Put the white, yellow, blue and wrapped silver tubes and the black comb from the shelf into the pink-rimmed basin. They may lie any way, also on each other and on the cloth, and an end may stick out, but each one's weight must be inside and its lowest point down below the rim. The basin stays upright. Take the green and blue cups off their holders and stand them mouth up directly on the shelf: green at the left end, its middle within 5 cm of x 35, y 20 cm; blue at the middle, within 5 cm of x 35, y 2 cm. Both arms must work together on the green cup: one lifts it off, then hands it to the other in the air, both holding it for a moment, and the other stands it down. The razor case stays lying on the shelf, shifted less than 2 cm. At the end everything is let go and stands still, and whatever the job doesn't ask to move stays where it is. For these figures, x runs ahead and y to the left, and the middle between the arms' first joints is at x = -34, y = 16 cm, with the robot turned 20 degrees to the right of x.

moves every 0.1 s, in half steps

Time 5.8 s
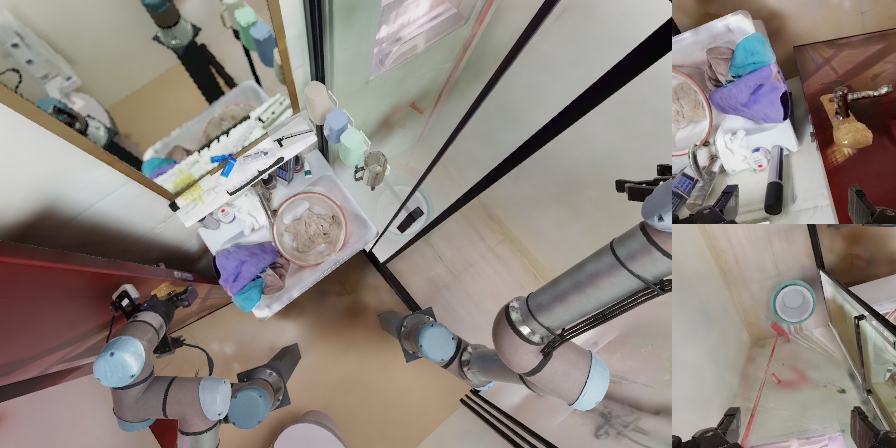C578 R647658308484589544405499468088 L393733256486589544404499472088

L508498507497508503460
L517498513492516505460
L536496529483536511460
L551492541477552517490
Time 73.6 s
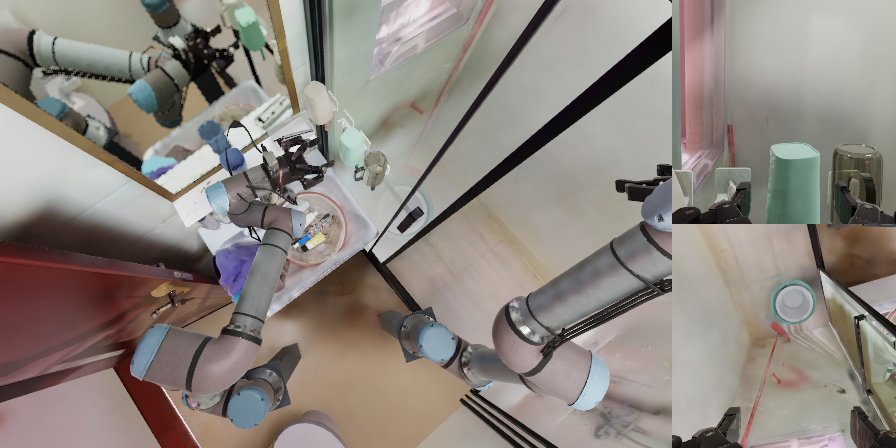C578 R647658308484589544405499468087 L499711347588513546547496412070

hold
hold
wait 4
L517500506
L532502512
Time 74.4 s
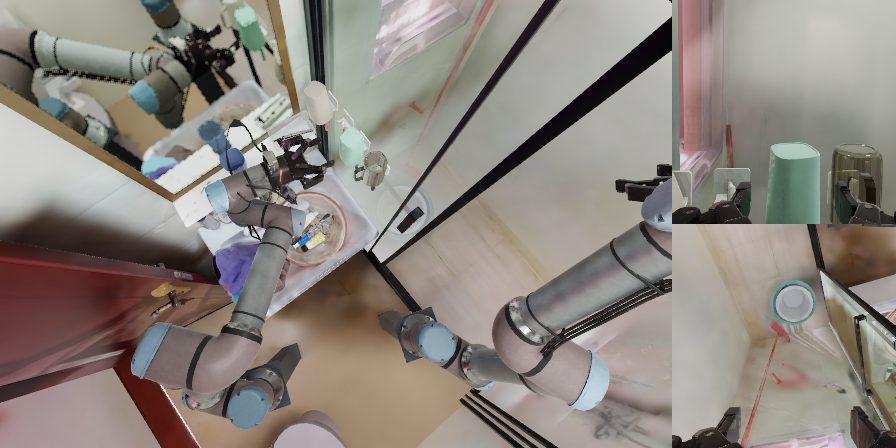C578 R647658308484589544405499468087 L499711347588513546546496411070

L555504523501498503500
L576506531
L582508537
L586510539
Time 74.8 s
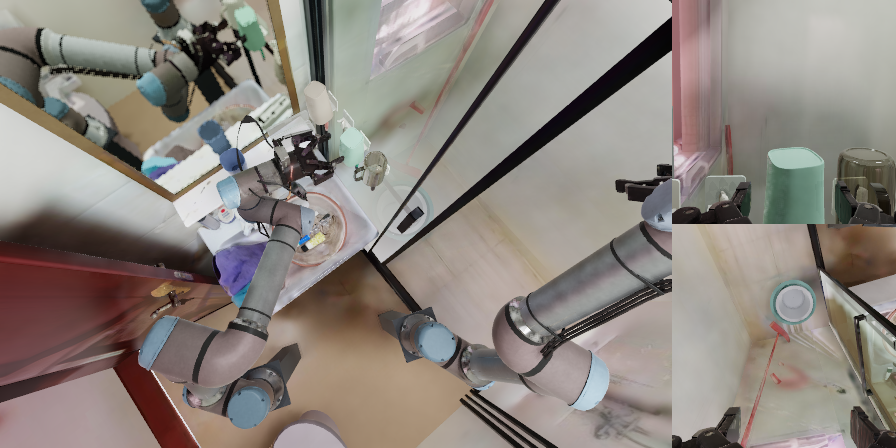C578 R647658308484589544405499468087 L505711350588513546547497412070

L575510534
L562508530
L545506521
L531504514
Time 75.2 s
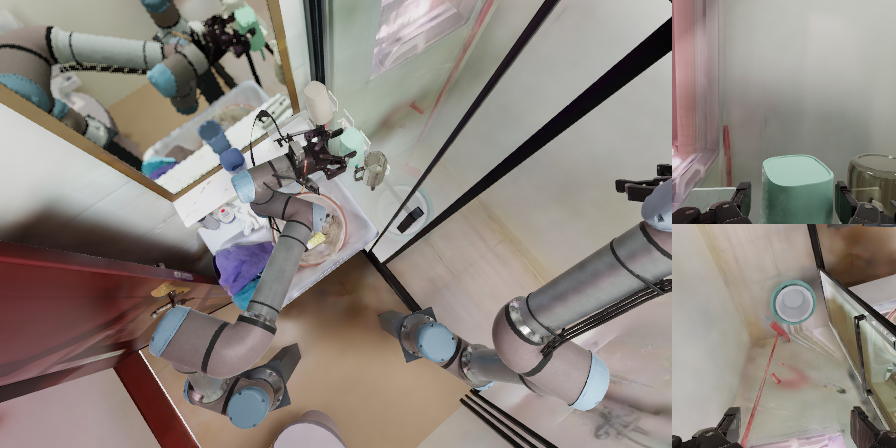C578 R647658308484589544405499468087 L514713354588513546547497412070

L521504508
L514502503
L509502499500500500460
L507500498500500500460
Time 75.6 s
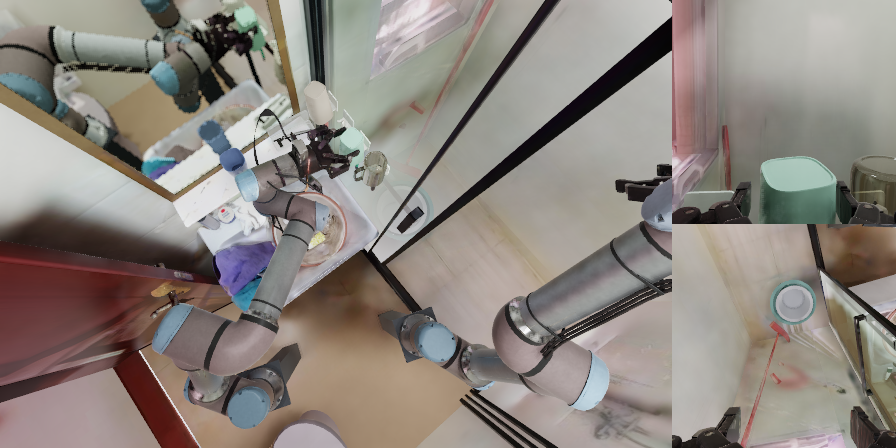C578 R647658308484589544405499468087 L516713355588513546547497412070

L505500498500500500460
L503500497
L503500499500500500460
L497500497500500500460
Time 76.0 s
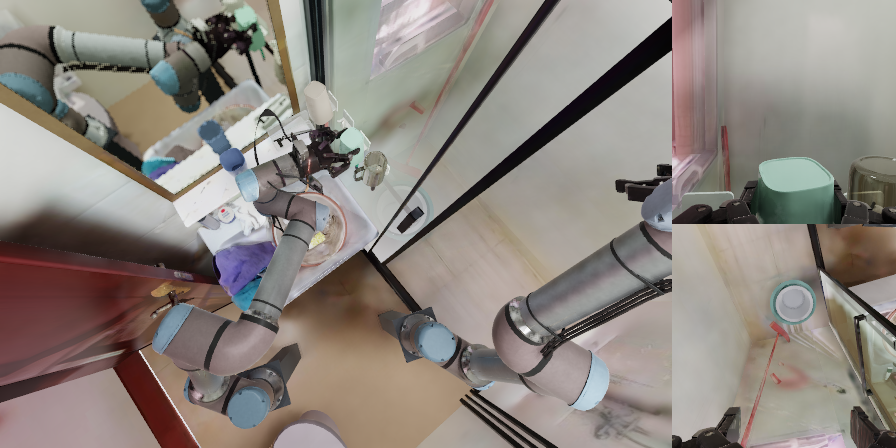C578 R647658308484589544405499468087 L516713355588513546547497412059

L497500497500500500460
L497500497500500500460
L497500497
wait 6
L497484497
L497468497
R483496494 L495434496
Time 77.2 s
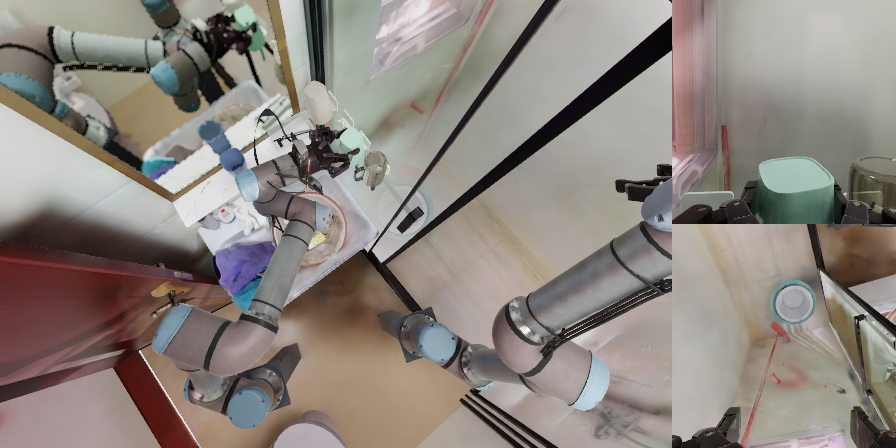C578 R647658308484589544405499468087 L516712354588514546547497412059

R467490490501498503500 L494402493
R430480476505496504500 L492386493
R400472465506494507500 L490384492
R358464451509492510500 L475406482496498499490
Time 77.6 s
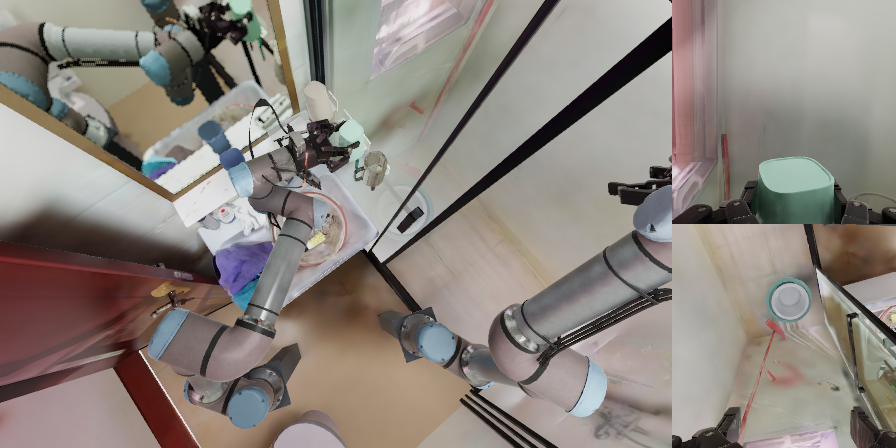C578 R640656305482588544406498466087 L515701354588514546547497412059

R328458440511488511500 L459428472493498495490
R305458429511484515500 L430452454485494490490
R293462420511480515500 L405470441478492483490
R286470411512474519500 L396488435465486474490
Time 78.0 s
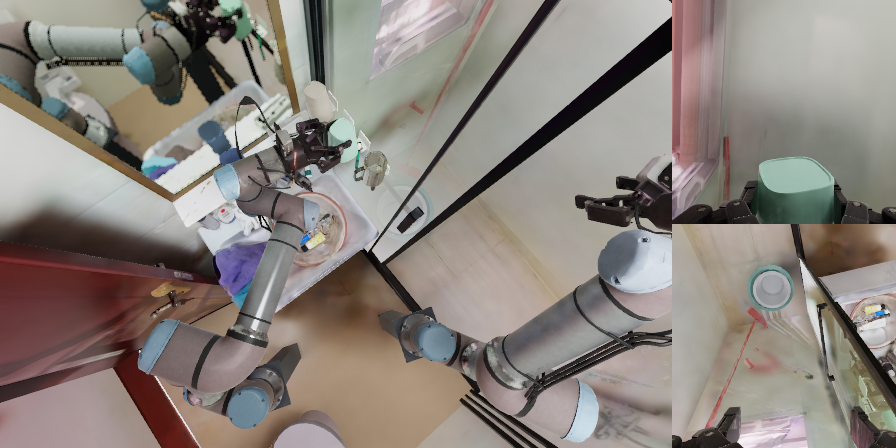C578 R621652299476585547408495462087 L509694351587513547548492413059

R283478406511470521500 L394498435455482466490
R284488399512464524500 L403508440439476452490
R284498398512458526500 L412518445428472441490
R286510394511450528500 L416524451418468433490
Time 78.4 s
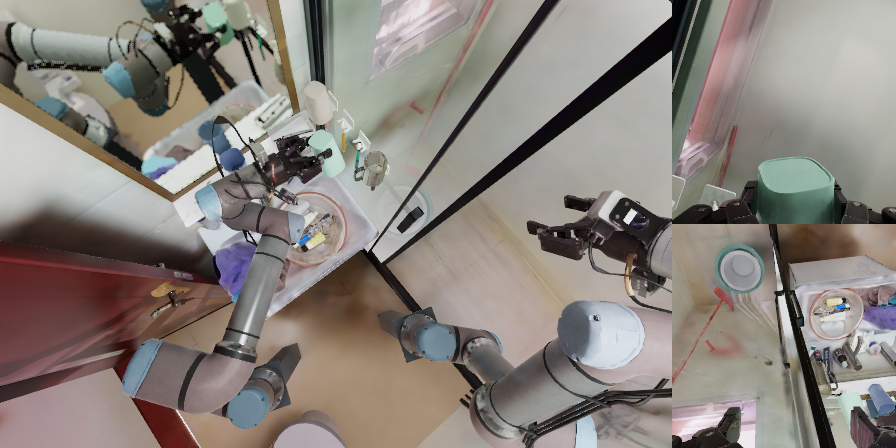C578 R592649286461579547416489447087 L496695343585509552551462423059

R286518394510444529500 L419528453412466426490
R285532400511438532500 L423528454411468419490
R283542406511432534500 L425530455410470415490
R282554427511430534500 L429530456412472409490
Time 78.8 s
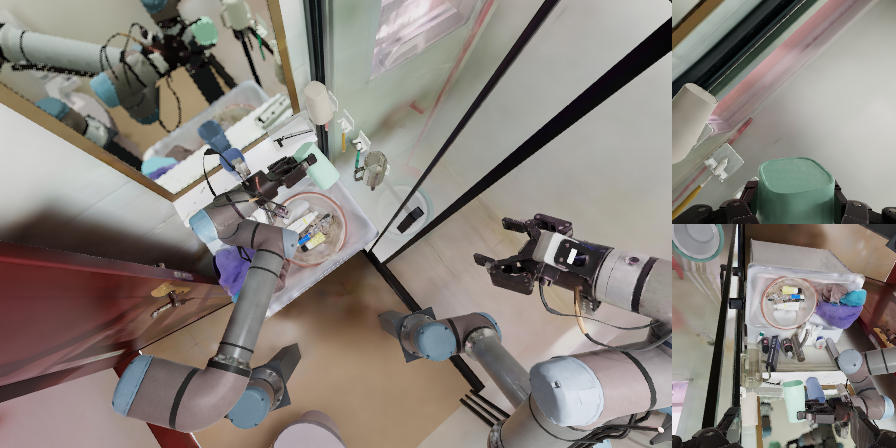C578 R565652275440571538433482428087 L487698338579504561541423452059

R280564443511428534500 L433532456416474406490
R279572468514434531500 L437532457418476405490
R278578487515440529500 L437532457419476403490
R279582507517450528500 L439534458420476401490
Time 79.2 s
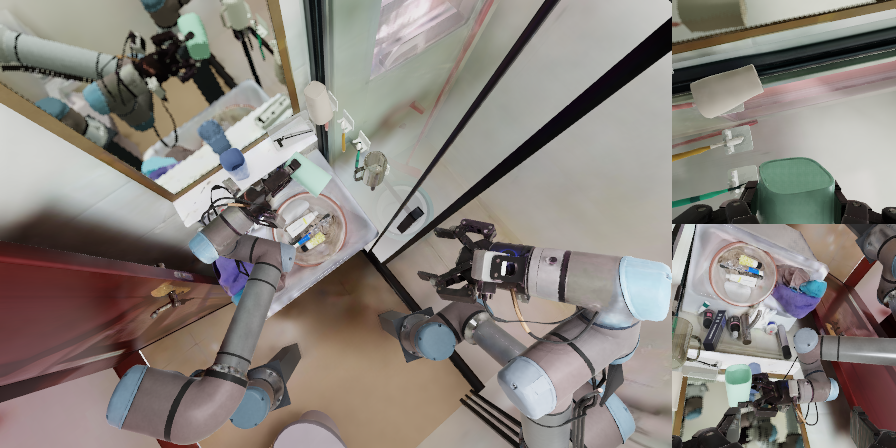C578 R539660271423560522459480411087 L479703333572497569509401487059

R280586522518458526500 L440534456420478400490
R283590536520468527500 L441536457423480398490
R287594548521476525500 L440540456425480397490
R295600562522486526500 L437544457429484394490
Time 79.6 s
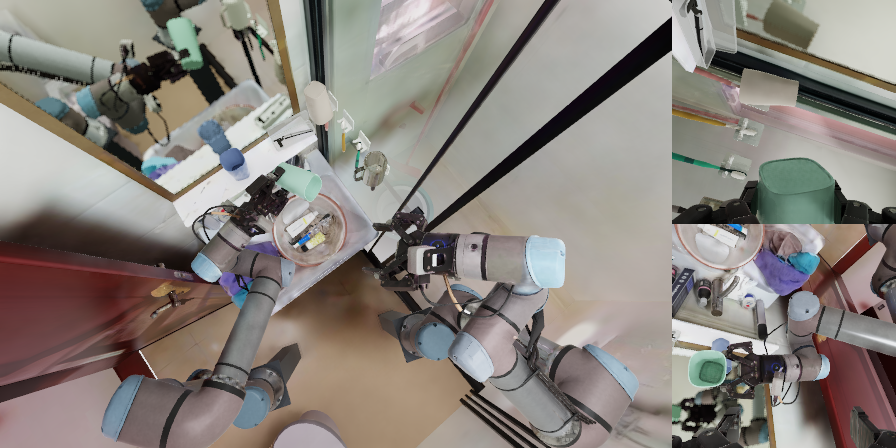C578 R513670276414550515474484405087 L472707328563493577468407518059

R302606573523494524500 L437550457432484391490
R316612587525504524500 L435554456437488389490
R327618597524512526500 L435558456440488386490
R352622609526520527500 L434558458446490388490
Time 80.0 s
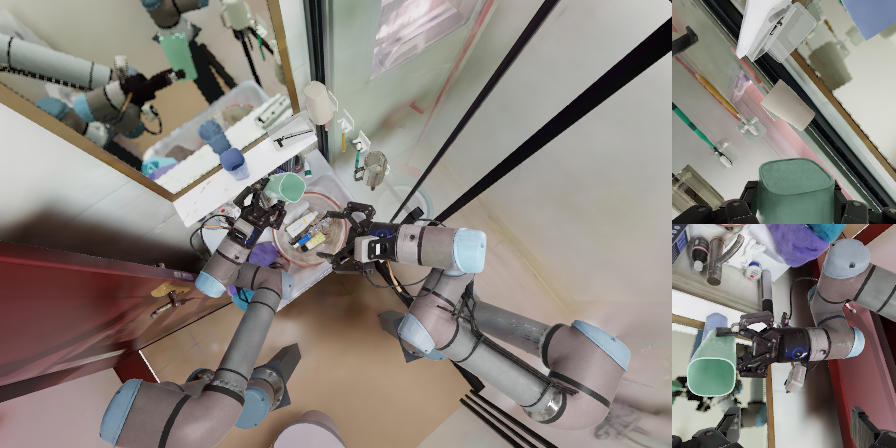C578 R493681284410540518476491403087 L465713324555489583434434535059

R373624617526526527500 L436558459449490391490
R401614610523528524500 L444552466455492404490
R423604603519528522500 L452548469461492415490
R446582582515524516500 L462538475469494435490
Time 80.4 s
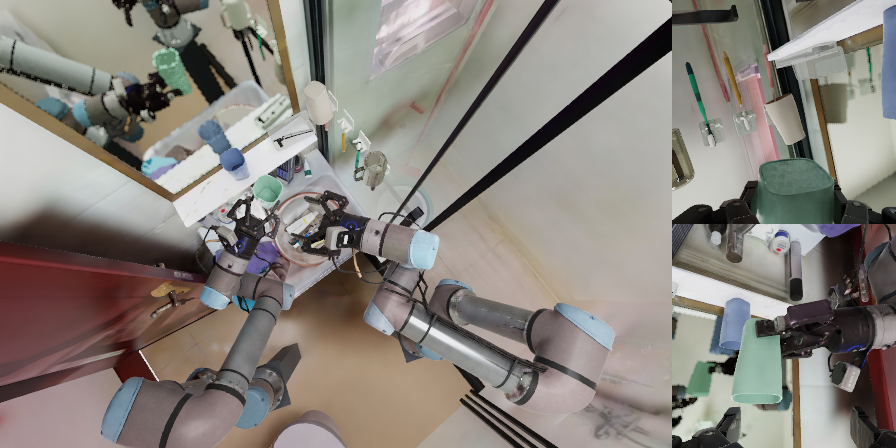C578 R476697299409527533465498406087 L457720319545485588411481542059

R461564564512518513500 L471530481476496450490
R476542542507512509500 L482518487484496468490
R486526525504508506500 L488510491492498482490
R493514512 L494504493495498490490
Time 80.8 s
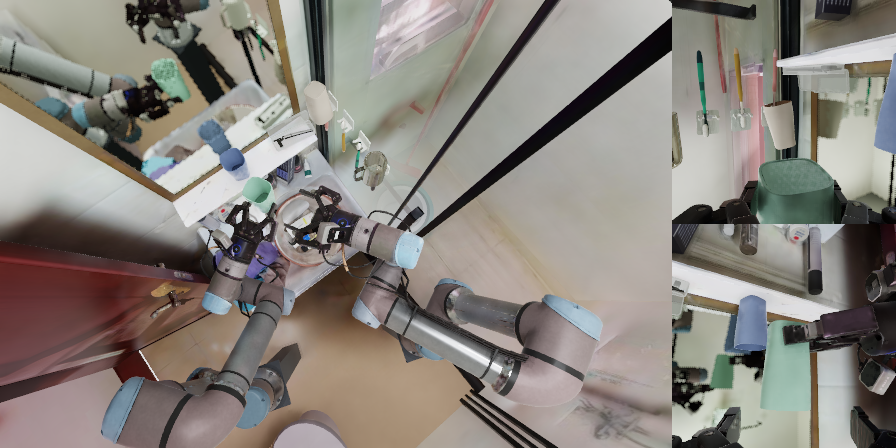C578 R473703305411521539460500408087 L454723318541485590409498541059

R496508505 L498500495
R497504501
hold
hold
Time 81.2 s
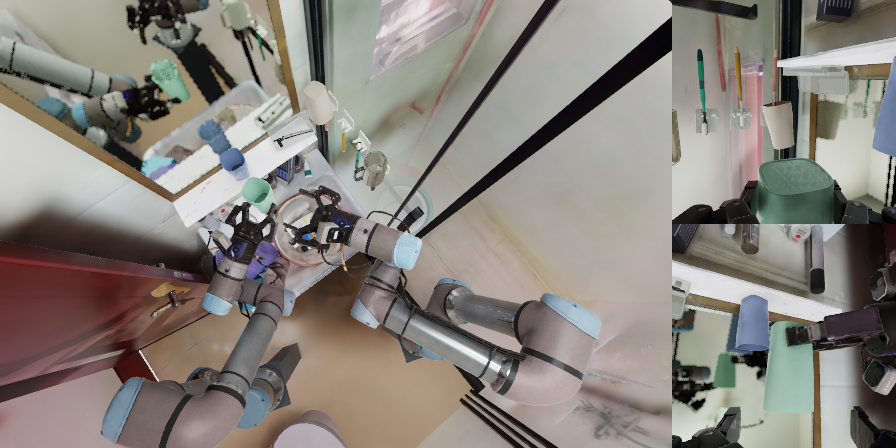C578 R473703306411521540459500409087 L454723318540485590409500541059

hold
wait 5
R484504509
R468508518498500499500
R434514533496500500500
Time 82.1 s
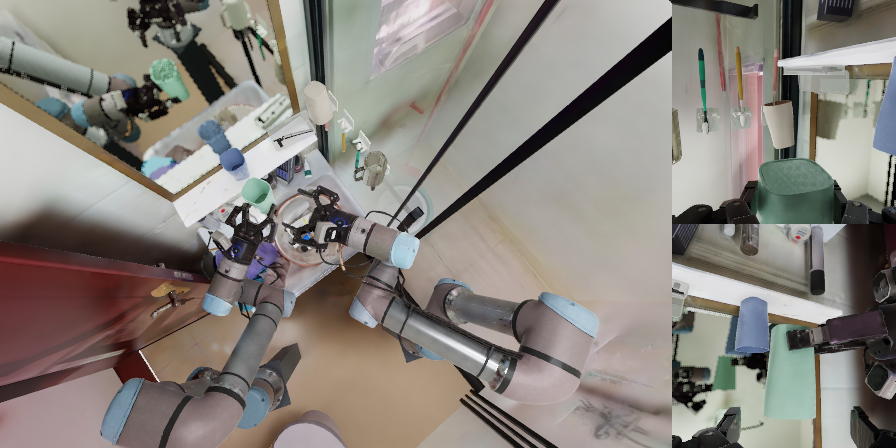C578 R471704307411521540459500409087 L454722317540485590409500541059

R405516548494500500500
R390520553
R383522554
R400520546
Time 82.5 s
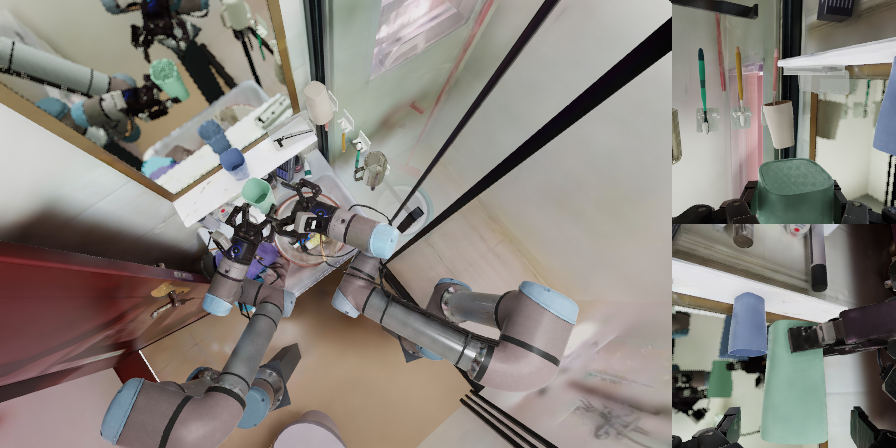C578 R459707313411522540459498409087 L454722317540485590409500541059

R418516537
R441512525499500502492
R461506518499500502492
R477502511500500500460
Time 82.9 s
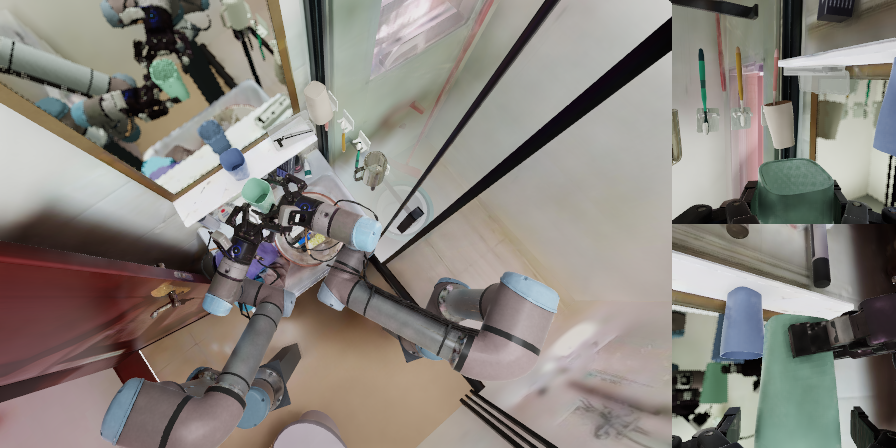C578 R451709316411522539459497409087 L454723317540485590409500541059

R487500506500500500460
R492498504500500500460
R496498500500500500460
R497498501500500500460
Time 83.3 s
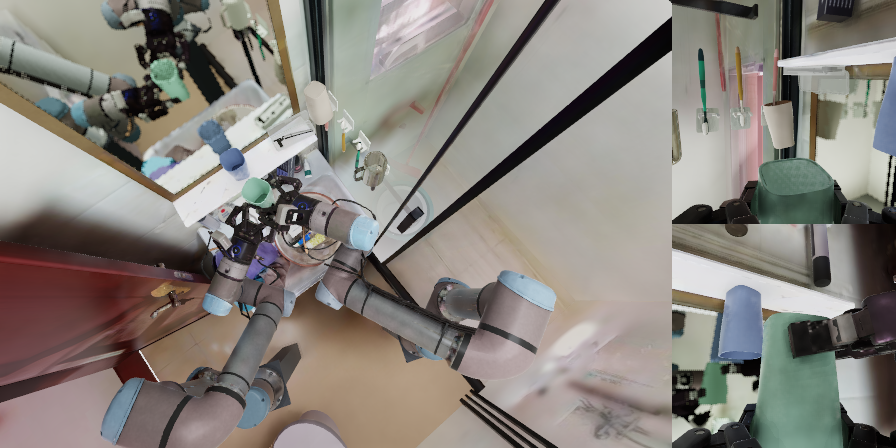C578 R450709317411522539459497409063 L454723317540485590409500541059

R497498501500500500460
R500498500500500500460
R500498500500500500460 L500500500500500500529
L500500500500500500529
